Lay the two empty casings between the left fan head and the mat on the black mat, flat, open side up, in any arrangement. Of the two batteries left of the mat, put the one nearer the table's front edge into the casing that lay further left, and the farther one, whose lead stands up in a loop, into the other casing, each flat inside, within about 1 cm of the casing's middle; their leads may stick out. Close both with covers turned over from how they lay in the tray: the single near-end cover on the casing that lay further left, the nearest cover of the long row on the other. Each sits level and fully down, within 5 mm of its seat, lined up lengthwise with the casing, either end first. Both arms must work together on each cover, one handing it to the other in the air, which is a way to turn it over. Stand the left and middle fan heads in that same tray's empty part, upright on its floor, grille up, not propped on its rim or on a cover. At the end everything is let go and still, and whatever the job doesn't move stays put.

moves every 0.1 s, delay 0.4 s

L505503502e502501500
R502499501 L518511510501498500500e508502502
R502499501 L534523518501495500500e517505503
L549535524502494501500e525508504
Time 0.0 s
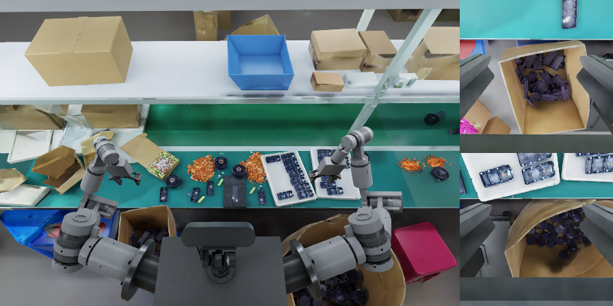C557 R613791390498600502600502499076e648757349 L377791388499600499600501498076e350760350

L560544527504493502500e531510504
L568551529507494502500e537511503
L575555529510496503500e541511501
L579555526513498503500e545510500
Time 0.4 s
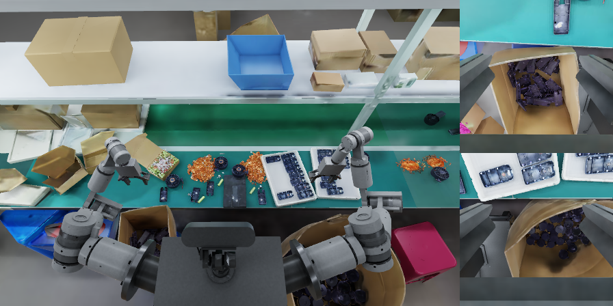C557 R613791390498600502600502499076e648757349 L387800393498600499600502504075e355762351

L581550523515502502500e545509497
L581543520517505501500e545507496
L580535515517507500500e542505494
L575526510516509498500e538503494
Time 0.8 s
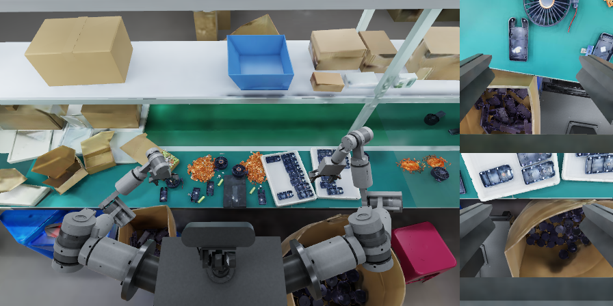C557 R613791390498600502600502499076e648757349 L417823404493599511599506514075e372766351

L566517505513509497500e531502493
L551510502510508498500e524501495
L529504501506505499500e514500497
L511500502502502499500e504500500
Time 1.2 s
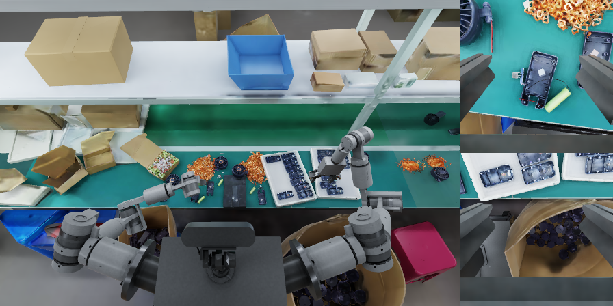C557 R613791390498600502600502499076e648757349 L452841411493593535600504509075e390769349

L502498503
L500498503
L500498503
L500498503
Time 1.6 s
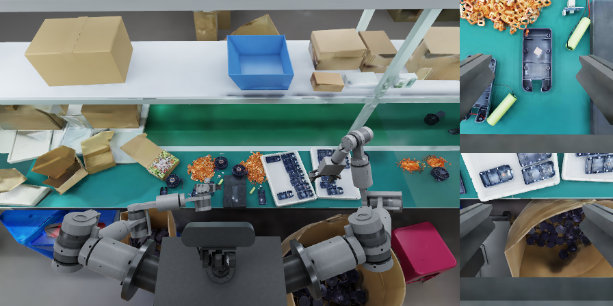C557 R613791390498600502600502499076e648757349 L470846411500589546600500500075e399770346

L500499502
L500499501
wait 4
L501507500e502501498
L502521500e503503495
L501523500e503503495
L501511499e502502497
hold
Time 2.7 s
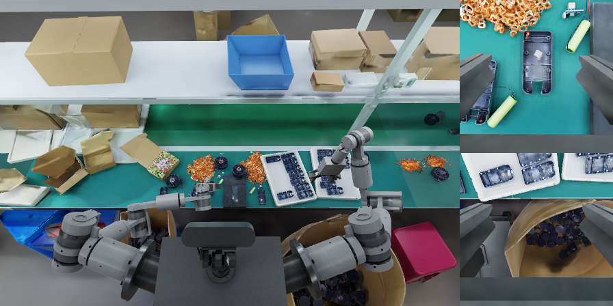C557 R613791390498600502600502499076e648757349 L470846412500589546600500500075e399770346

hold
hold
hold
L501506500500500500495
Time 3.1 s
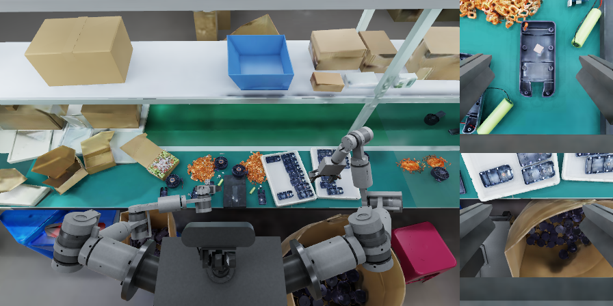C557 R613791390498600502600502499076e648757349 L470853412500589546600500500075e400771345

L502512499500501500495
L501507499500501500495
L500508500500500500490
L500512500500500500491
L499510499500500500493
L500506499e500497505
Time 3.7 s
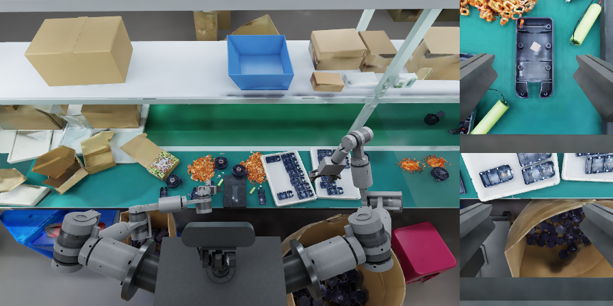C557 R613791390498600502600502499076e648757349 L471855412500589546600500499071e400771344

L500505500e500496506
L500502501500500501495
L500501500500500500495
L500500500500500500489
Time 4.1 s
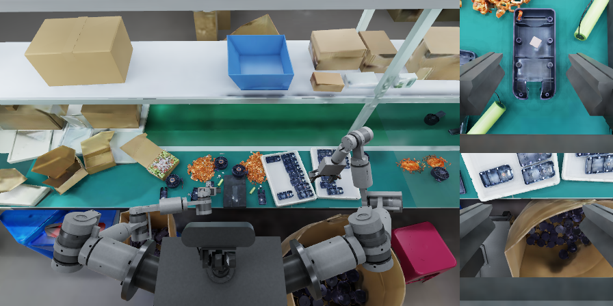C557 R613791390498600502600502499076e648757349 L471859411501589546600500499060e401771344

L500500500500500500489
L500500500500500500489
L499500500500500500489
L500500500500500500489
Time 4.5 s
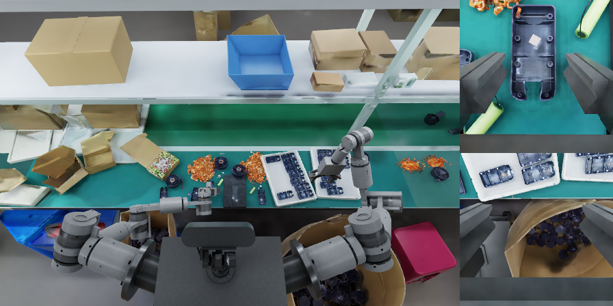C557 R613791390498600502600502499076e648757349 L471860412500588547600500499054e401771345

L500500500500500500489
L500500500500500500495
L500500500500500500495
L500485500500500500495
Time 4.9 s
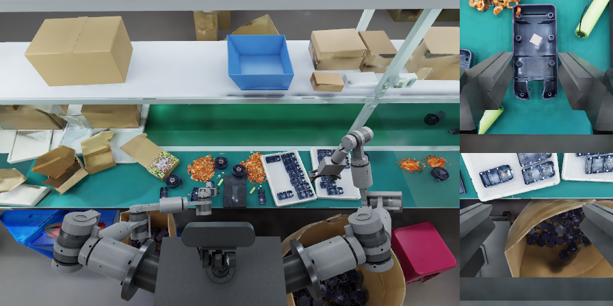C557 R613791390498600502600502499076e648757349 L471860412500588547600500499043e401771345

L500470500500500500505
L515463504500508500500
L530461507500517500500
L535459509501518499500
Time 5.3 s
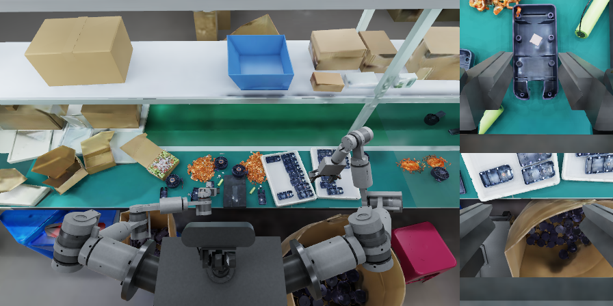C557 R613791390498600502600502499076e648757349 L471859411500589546600500499042e401770346

L535459508500518499500
L519477505500510500500e503485517
L504494502
hold
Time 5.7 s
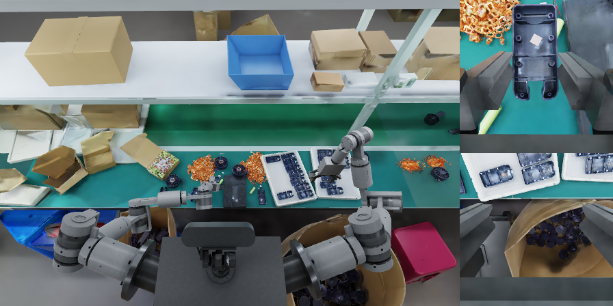C557 R613791390498600502600502499076e648757349 L479843413508589546598500483042e400766351

hold
hold
L500501500500501500500e500500500
L502504498499504501500e500499501
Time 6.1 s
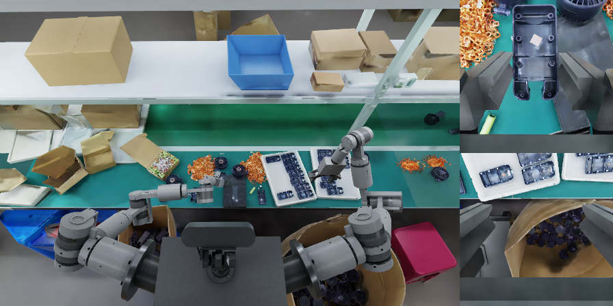C557 R613791390498600502600502499076e648757349 L486835415514588545596500470042e401761357

L503509496498507502500e501498502
L505512495497510503500e500497503
L506514495496513503500e501496504
L508515494496515502500e500496504
L508516493496516502500e500495505
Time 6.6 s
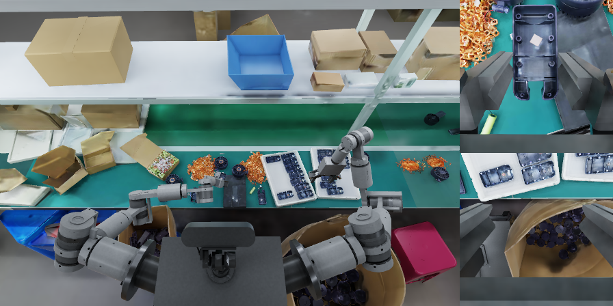C557 R613791390498600502600502499076e648757349 L487837414515589543594501467043e401761357

L509516494496517502500e501494506
L510515495496517501500e501494506
L510513497497517499500e500494506
L510511499498518498500e499494506
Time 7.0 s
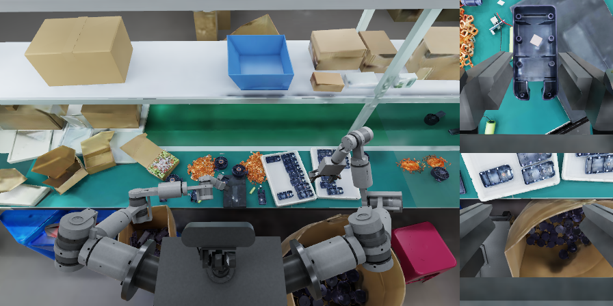C557 R613791390498600502600502499076e648757349 L490843411519592534585502447043e401759359

L510509501498517498500e500493506
L510506503499515497500e501493506
L510503506501514496500e499494505
L510502507502513496500e500494505
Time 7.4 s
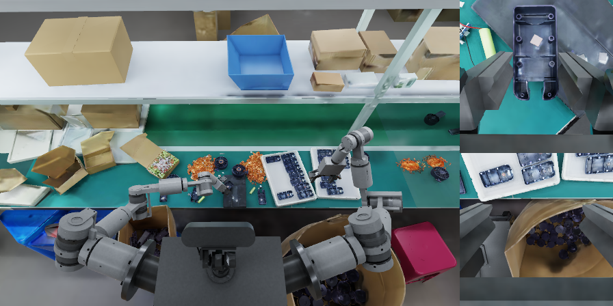C557 R613791390498600502600502499076e648757349 L494849409526594523567500426043e401757361

L509500510502511496500e500494505
L508499511502509496500e500495504
L506498511503507496500e499496504
L505498509503506496500e498497503
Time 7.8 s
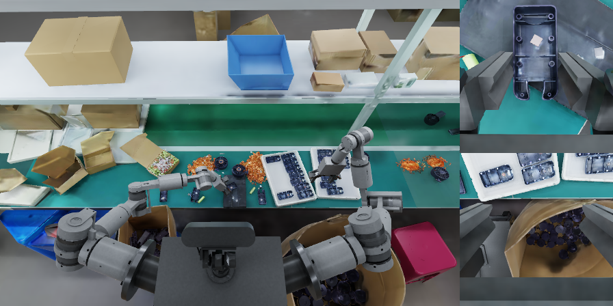C557 R613791390498600502600502499076e648757349 L498852411535592516547497412043e401754364

L503498507502504498500e499498502
L502499505501502499500e500498501
L501499502e500499501
hold
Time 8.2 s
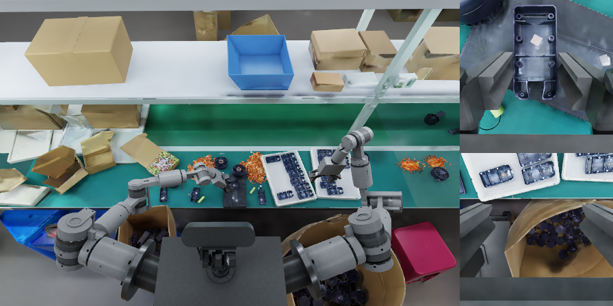C557 R613791390498600502600502499076e648757349 L501852415542589514535498406043e402752365

hold
hold
hold
L500505500500501500500
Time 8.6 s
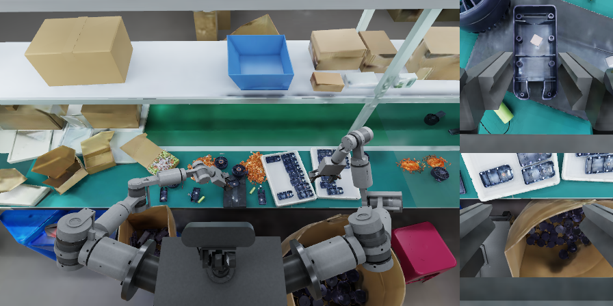C557 R613791390498600502600502499076e648757349 L501851417544589514532499405043e402751366

L501509499500502500500
L501508497
L502506495
L501505496
L501505497
L500504498
L500504499
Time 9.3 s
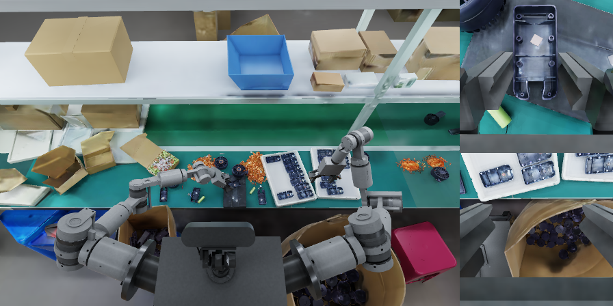C557 R613791390498600502600502499076e648757349 L502854416544589513530499405043e403752365

L500503500
L500502500
L500501500500500500514
L500501500500500500511
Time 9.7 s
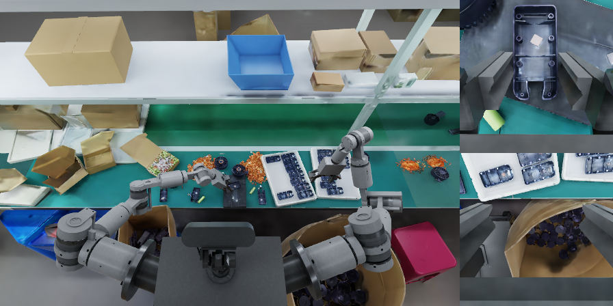C557 R613791390498600502600502499076e648757349 L502856415544589513530499405043e403753364

L500500500500500500508
hold
hold
hold
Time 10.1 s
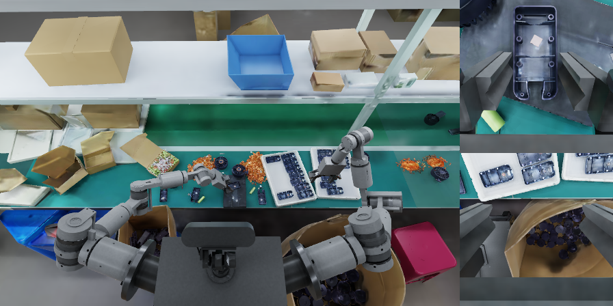C557 R613791390498600502600502499076e648757349 L502856415544589514531499405049e404753364

L499496502
L499491505
L499479504
L500468501
L484463505501492500495
L466462511501484500495
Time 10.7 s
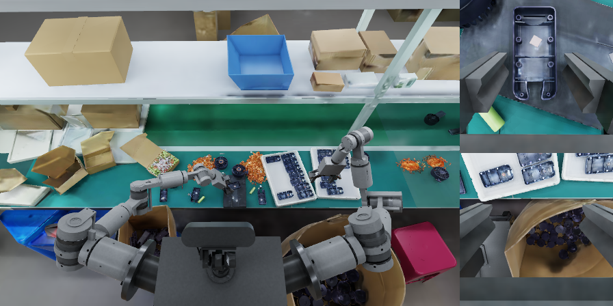C557 R613791390498600502600502499076e648757349 L502856415544589514530499405053e403752365

L475479509501491500489
L492496504501499501489
L500500500500500500489
L500500500500500500492
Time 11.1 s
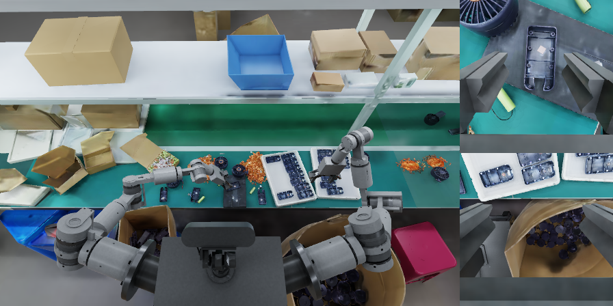C557 R613791390498600502600502499076e648757349 L498841417543588518539499408050e395749368

L500500500500500500495
hold
hold
hold
